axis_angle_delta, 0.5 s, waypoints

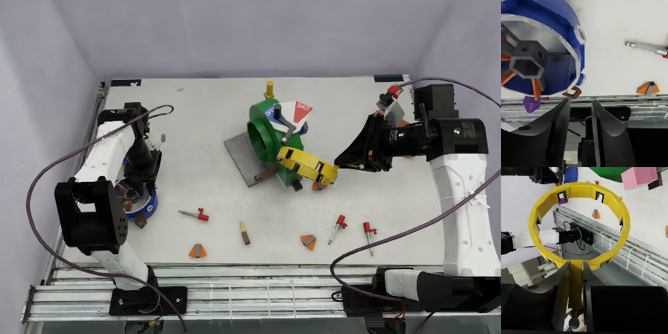R 222 -165 337, 34 74 -58, -2 -61 -79, 12. L 270 317 120, -4 1 -100, -9 -100 -1, 24. Camera -165 18 971, 51 2 -86, -1 -100 -2

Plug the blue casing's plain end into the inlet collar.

right position: 0.0 0.0 0.0; gripper: 0.0
left position: 1.3 0.2 -0.8; rotation: -0.26 -0.96 -0.13 2.0; gripper: 2.4
